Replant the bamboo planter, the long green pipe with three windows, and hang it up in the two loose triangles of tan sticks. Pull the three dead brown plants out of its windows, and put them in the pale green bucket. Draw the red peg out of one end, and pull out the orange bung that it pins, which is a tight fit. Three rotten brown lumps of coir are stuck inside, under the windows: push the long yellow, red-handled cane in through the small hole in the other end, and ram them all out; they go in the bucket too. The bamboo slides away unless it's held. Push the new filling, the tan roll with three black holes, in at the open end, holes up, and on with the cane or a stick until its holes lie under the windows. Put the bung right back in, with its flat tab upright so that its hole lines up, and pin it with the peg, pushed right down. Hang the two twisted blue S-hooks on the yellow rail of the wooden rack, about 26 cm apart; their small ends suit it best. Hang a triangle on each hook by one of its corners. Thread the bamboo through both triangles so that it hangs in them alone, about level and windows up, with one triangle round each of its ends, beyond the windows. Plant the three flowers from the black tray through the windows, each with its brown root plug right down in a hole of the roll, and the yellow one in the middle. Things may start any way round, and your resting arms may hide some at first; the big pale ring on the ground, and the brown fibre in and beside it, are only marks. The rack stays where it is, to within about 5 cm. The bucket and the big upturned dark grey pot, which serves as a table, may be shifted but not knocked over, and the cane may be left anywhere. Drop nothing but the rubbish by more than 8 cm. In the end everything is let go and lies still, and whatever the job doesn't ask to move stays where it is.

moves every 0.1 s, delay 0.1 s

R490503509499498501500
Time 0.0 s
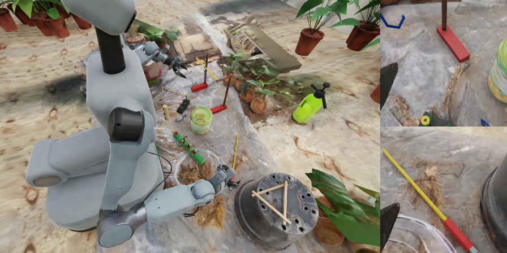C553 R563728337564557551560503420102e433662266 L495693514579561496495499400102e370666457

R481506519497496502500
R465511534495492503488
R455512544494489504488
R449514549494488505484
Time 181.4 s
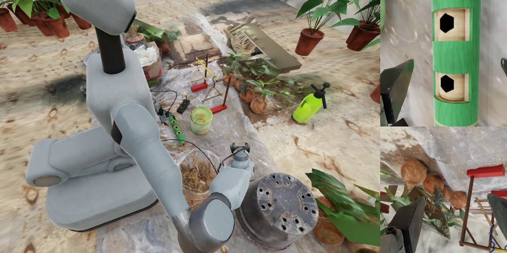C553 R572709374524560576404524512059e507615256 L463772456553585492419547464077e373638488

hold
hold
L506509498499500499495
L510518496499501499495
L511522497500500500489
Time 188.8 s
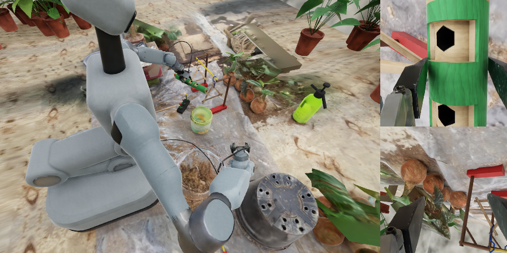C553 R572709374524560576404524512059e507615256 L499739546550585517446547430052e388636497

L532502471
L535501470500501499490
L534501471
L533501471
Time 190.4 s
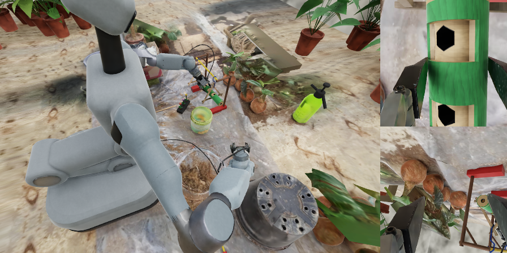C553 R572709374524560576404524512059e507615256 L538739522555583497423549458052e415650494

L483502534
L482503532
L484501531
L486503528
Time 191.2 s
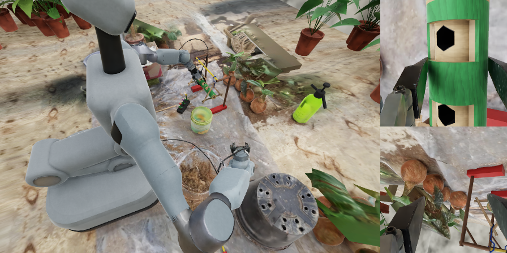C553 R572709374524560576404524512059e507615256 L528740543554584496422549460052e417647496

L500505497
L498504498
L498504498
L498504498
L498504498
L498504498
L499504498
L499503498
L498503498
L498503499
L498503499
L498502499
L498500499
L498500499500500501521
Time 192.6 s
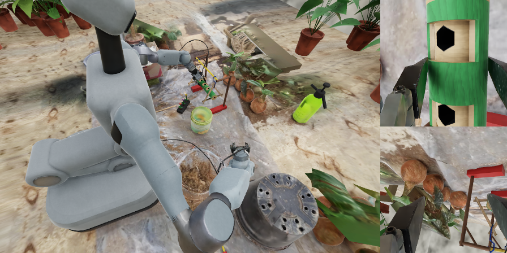C553 R572709374524560576404524512059e507615256 L529742542555584496422549460052e418648496

L498500500500500501521
L498500501500500500518
L499499501500499500506
L499499501
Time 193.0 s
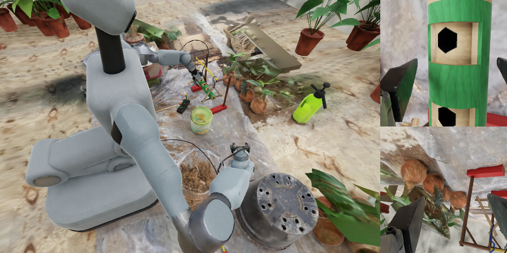C553 R572709374524560576404524512059e507615256 L528742542554584495422548460071e418648496

L500498501
L500497501
L493487502
L486476502
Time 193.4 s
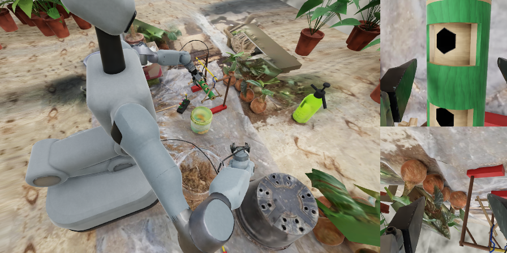C553 R572709374524560576404524512059e507615256 L527742542553584496422548460072e416647496

L476471497498496494500
L470473486496493490500
L460499467491485482490
L462517451487478473490
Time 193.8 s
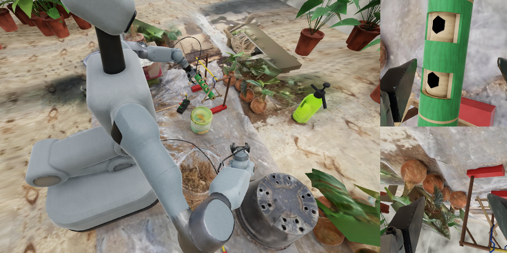C553 R572709374524560576404524512059e507615256 L518731540565576499434555450071e398641497

L449537440484476475486
L451531442483475473491e446528454
L451531447481473476489e452541441
L448532453478470479493
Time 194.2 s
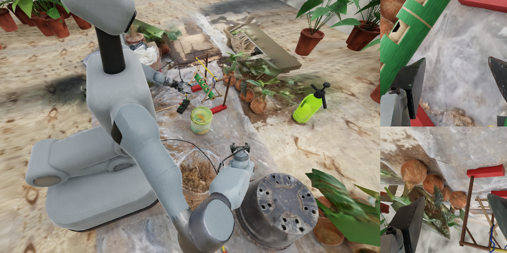C553 R572709374524560576404524512059e507615256 L501742519588545514482558421055e374644484

L450528463475469485493
L448531465472469490500
L454524474472473495500
L458524477472476499500
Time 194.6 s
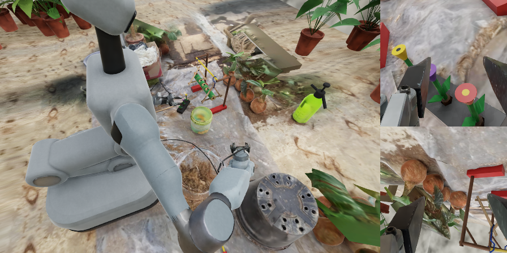C553 R572709374524560576404524512059e507615256 L479755503584539538531524408047e361655461

L472513489480483500500e483497474
L482508490486490500500e488498480
L491501499494495500500
L498498501
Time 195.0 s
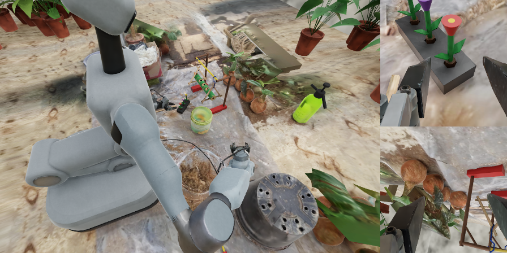C553 R572709374524560576404524512059e507615256 L468762497575550543550500413047e354655452

L501498502
L501499502
L501499502
L501499502
L501498503
L500498503
L500499502
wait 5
L508503506500499500489
L515507511500499500489
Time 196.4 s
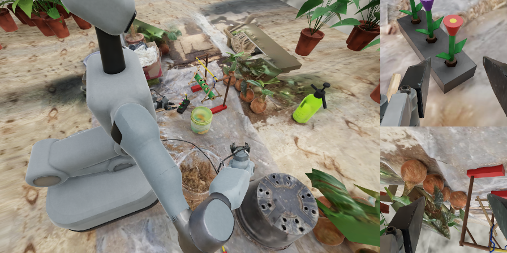C553 R572709374524560576404524512059e507615256 L468762498574550544551500414045e355655451

L522510514500499499482
L524514514499499500487
L520514511499500500489
L516510509500500500494
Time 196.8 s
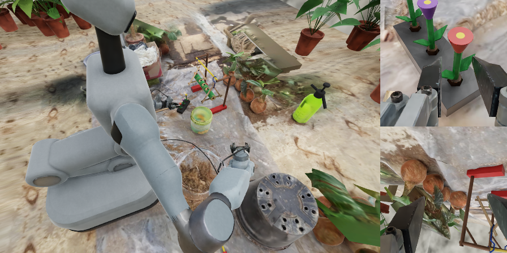C553 R572709374524560576404524512059e507615256 L477766504574550545552499415026e361661452

L506507504500500501475
L502503500500500500477
L499502499500500500488
L499502498500500500492
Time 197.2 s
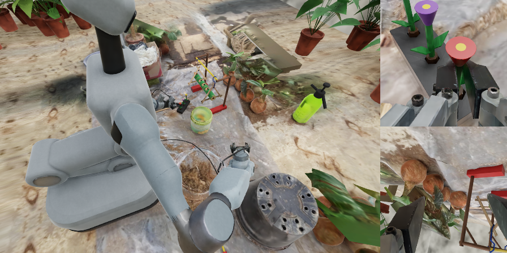C553 R572709374524560576404524512059e507615256 L480767506574550545552499415008e364664453

L500501498500501501492
L500501498500501501493
hold
hold
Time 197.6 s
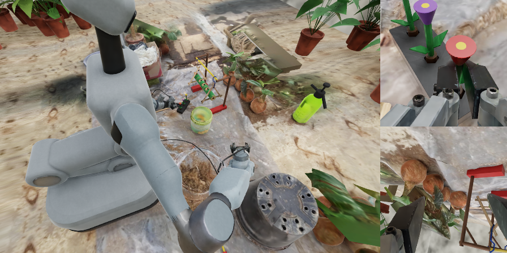C553 R572709374524560576404524512059e507615256 L480768506574550545552499415008e364664453

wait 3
L500492501
L501483502
L505468506
L507459507
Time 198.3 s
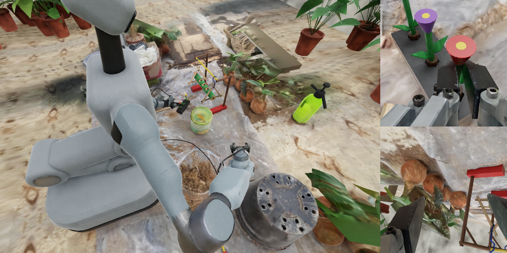C553 R572709374524560576404524512059e507615256 L479764505574551544552500414008e362661455

L523451507496505498493
L538449506491511498493
L555447511489515498493
L562453510487517499493e525491539
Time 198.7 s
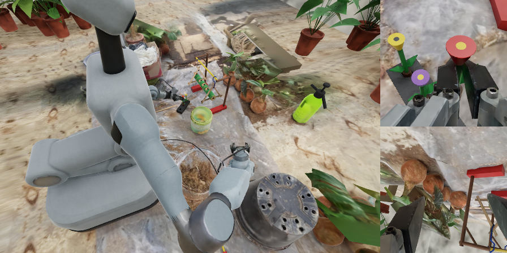C553 R572709374524560576404524512059e507615256 L489747507577555531542491410008e360652465

L564450516495509500493e529504527
L560448523502500502493
L559446517507494502493
L557444520512490503493
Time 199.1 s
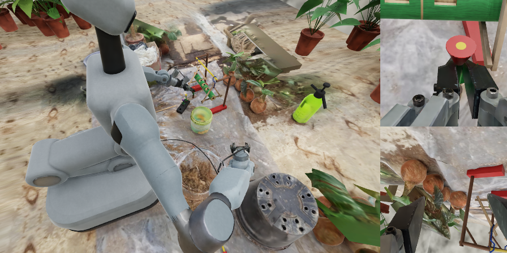C553 R572709374524560576404524512059e507615256 L512730514577560522536488407008e371653476

L544457509509492501493
L533466505506495499493
L515486502503497500493
L508493499
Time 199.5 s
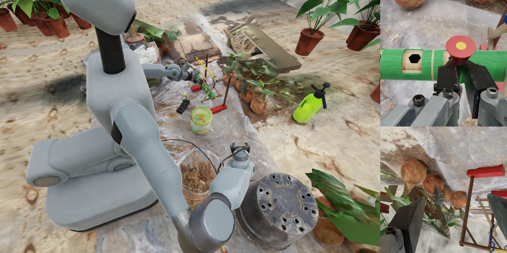C553 R572709374524560576404524512059e507615256 L526715520571560537546500411008e383660478

L502499499
hold
L501498500
hold
L501498500
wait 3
L511499505500500498493
L521499510501500497493
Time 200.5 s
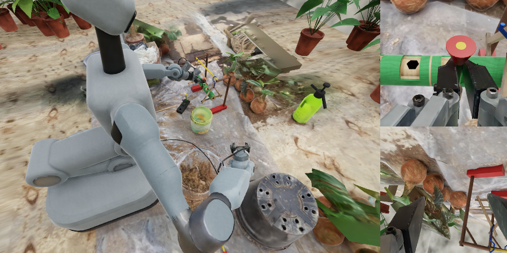C553 R572709374524560576404524512059e507615256 L527715519571559537546501411008e384660477

L527502513502500497493
L529503513501500497493e525503509
L521505510e520499509
L512506508
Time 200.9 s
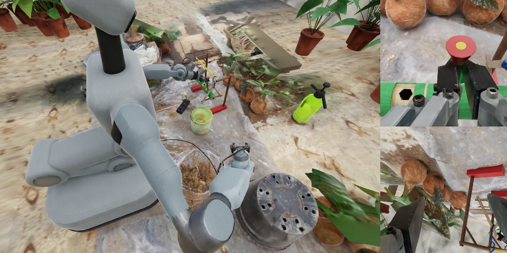C553 R572709374524560576404524512059e507615256 L538714524574555538546500411008e393663479

L505509504
L502510502
L500512500
L500511500
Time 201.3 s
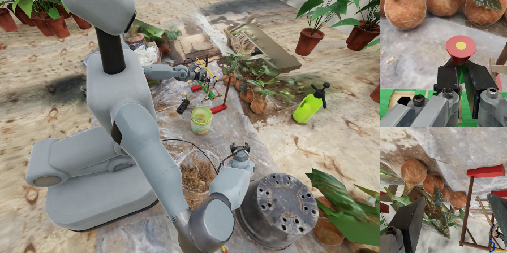C553 R572709374524560576404524512059e507615256 L540717525574555539546500411008e396663480

L500510499
L500509499
L500506499e501497503
L500503500e501497504
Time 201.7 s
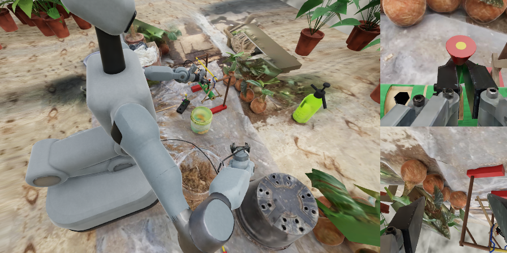C553 R572709374524560576404524512059e507615256 L540721525574555538546500411008e396664479

hold
hold
hold
hold
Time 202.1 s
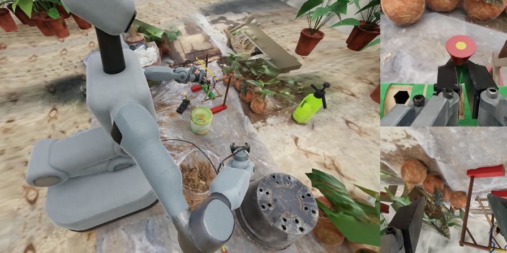C553 R572709374524560576404524512059e507615256 L540721525574555538546500411008e396663480

hold
L500506500
L499511500
L498515500
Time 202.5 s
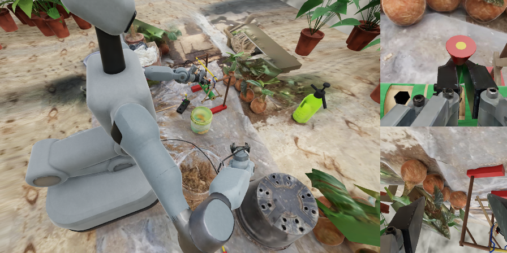C553 R572709374524560576404524512059e507615256 L540722526574554539546500411008e396663480

L499515499
L500510499500501501521
L500504499500501501521
L500500499500500500517
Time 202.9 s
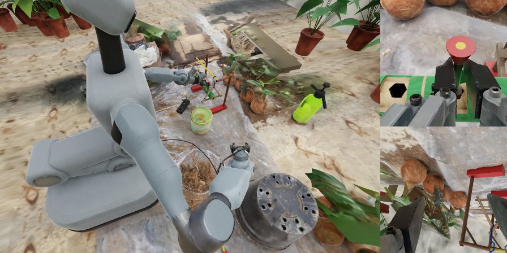C553 R572709374524560576404524512059e507615256 L540727525574555538546500411017e397664479

L500500500501500500505
hold
hold
hold
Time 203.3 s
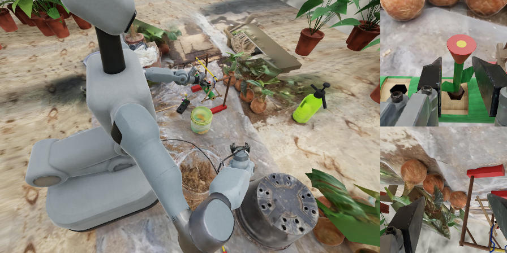C553 R572709374524560576404524512059e507615256 L540727526574555538545501411027e396664479

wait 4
L489493494
L479485489
L466491489500495488508
L458501489500491475508
L444534487497488476515
